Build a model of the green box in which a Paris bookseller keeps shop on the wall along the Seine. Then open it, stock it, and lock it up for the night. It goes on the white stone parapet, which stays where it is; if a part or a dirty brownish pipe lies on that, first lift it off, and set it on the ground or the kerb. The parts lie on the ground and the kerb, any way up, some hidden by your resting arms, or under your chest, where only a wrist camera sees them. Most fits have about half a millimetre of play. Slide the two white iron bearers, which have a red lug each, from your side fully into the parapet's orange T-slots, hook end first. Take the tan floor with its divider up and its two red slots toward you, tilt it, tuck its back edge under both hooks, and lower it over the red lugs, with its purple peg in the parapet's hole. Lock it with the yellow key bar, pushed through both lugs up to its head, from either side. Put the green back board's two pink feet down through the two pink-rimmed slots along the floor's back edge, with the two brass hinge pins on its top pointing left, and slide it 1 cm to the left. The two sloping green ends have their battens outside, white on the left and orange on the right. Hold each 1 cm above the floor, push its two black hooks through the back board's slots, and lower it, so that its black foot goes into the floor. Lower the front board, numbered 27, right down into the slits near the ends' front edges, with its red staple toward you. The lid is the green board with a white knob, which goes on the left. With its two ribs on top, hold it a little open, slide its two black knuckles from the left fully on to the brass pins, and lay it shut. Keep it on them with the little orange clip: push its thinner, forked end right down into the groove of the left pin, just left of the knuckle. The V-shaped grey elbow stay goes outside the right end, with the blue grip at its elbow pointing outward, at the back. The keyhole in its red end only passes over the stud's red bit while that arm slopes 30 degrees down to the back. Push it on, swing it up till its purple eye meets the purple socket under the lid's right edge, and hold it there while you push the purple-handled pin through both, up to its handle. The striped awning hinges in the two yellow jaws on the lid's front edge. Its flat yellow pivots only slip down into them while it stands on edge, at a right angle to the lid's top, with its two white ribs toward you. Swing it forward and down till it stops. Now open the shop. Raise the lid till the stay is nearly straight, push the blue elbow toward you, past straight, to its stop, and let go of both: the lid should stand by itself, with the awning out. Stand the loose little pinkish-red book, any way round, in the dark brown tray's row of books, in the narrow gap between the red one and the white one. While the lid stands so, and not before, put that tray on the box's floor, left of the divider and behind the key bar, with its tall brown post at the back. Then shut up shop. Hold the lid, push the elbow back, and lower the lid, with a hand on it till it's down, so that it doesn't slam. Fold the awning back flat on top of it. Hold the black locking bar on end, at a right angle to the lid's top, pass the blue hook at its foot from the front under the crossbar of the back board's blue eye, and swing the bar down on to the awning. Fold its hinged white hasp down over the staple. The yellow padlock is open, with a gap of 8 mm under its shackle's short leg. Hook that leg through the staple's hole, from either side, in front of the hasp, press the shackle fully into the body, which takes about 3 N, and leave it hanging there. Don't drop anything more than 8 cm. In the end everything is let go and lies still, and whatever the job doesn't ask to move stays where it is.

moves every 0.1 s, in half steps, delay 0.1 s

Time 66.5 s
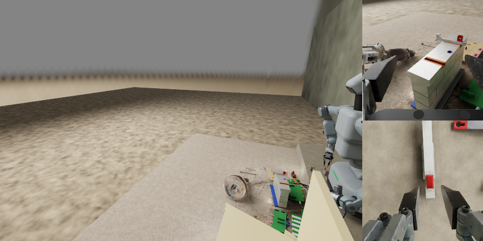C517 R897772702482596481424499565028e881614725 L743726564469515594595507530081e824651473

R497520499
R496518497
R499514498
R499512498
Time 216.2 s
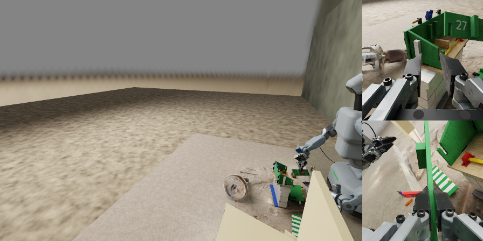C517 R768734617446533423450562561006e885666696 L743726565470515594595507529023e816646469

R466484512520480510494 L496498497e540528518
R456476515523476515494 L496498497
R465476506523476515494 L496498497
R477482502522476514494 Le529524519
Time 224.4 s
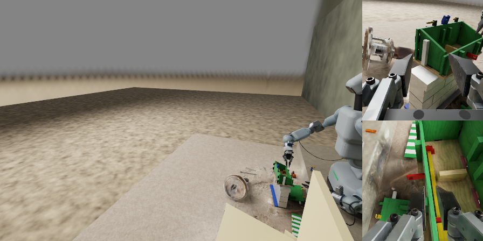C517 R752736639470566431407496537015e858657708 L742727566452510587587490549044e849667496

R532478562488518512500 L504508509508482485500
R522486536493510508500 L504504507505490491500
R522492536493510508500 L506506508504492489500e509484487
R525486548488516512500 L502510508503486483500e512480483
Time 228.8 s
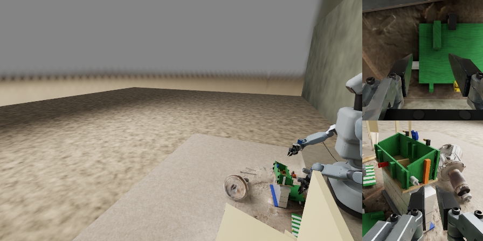C517 R777730685420522443440487579015e901661693 L772789615469594515545500589044e814686519

Re503512483 L507512510
Re504516480 L510512511
R497498504 L507512510e479502508
R499498503 L505510511e475500508
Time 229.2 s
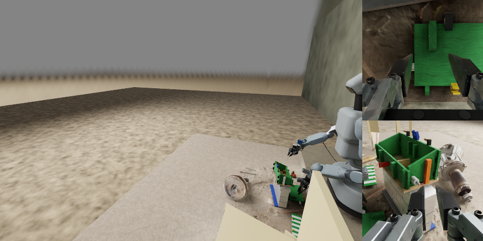C517 R777730685421522443440487579015e901663690 L772791617469594515545500589044e812687521

L500506504
Re503506492 L502504499
Re503506492 L504504498
R498496501 L504504498
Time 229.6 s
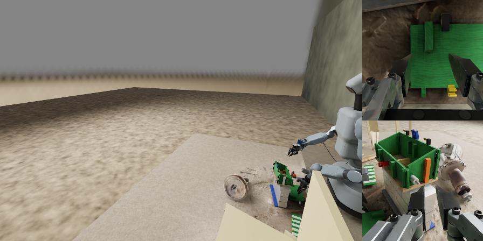C517 R777730685421522443440487579015e902663690 L772791618469594515545500589044e809687522

hold
hold
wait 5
L493524504500500500486
L487542506501500502486
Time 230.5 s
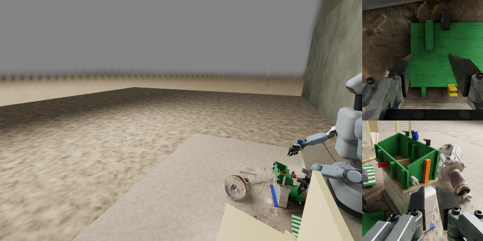C517 R777730685420522443440487579015e902664689 L773792618469594515545500589042e809687523

L486546503499500503490
L491540500
L494524501
L491518500e478500511
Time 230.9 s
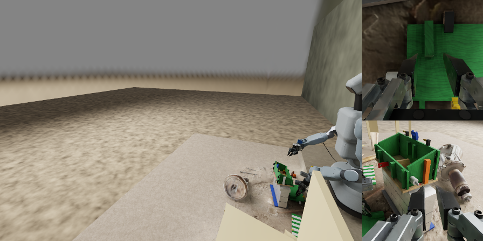C517 R777730685420522443440487579015e902663689 L771800619468594515545501589031e807688527

L492518502e477500511
L489518501
L495512498
L496510502
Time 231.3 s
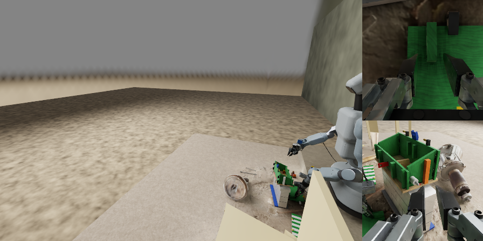C517 R777730685420522443440487579015e902663689 L769804619468594515545501589031e804688529

L497512504
L495514503
L495512503e482498509
L496506502e483498506
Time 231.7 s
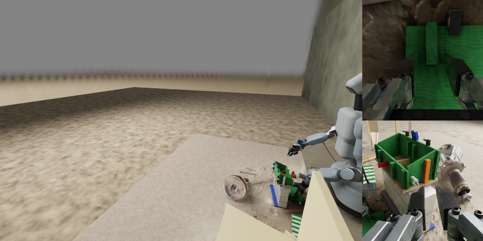C517 R777730685420522443440487579015e902663689 L769806620468594515544500590031e804688531

L495502498
L498502496
hold
L499500498500500500469
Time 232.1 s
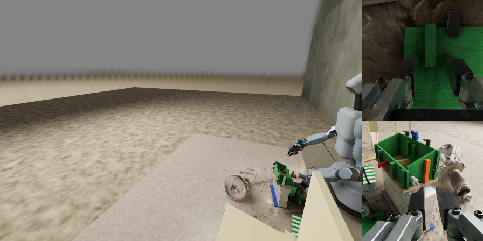C517 R777730685420522443440487579015e902663689 L769806621468594515545501589031e802688532

L499500498500500500469
L499500498500500500481
L499500498500500500489
L499500498500500500489
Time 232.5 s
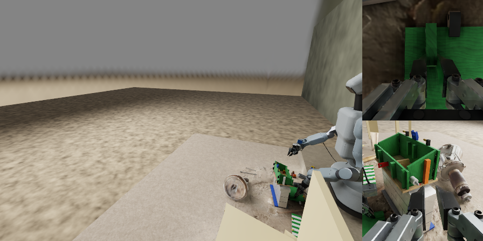C517 R777730685420522443440487579015e902663689 L769806620468594515545501589012e802688531

L499500498500500500489
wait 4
L500470500
L500442500
L504412500
L510396493
L511390481
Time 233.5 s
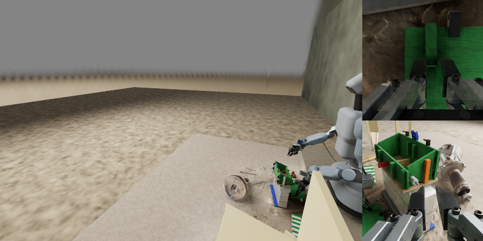C517 R777730685420522443440487579015e902663689 L769795617468594513545502589012e802686524

L509386478
L505384473
L501386470
L495388467e479466439
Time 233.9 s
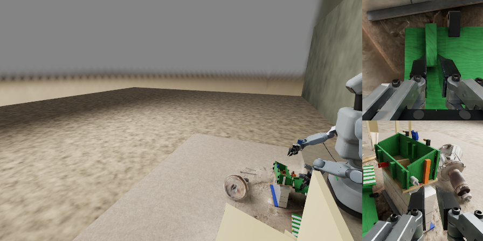C517 R777730685420522443440487579015e902663689 L770773609468594513545502589012e802681510

L491388464e471462441
L480390463504498503490
L474392464506492504490
L458398460509488505490
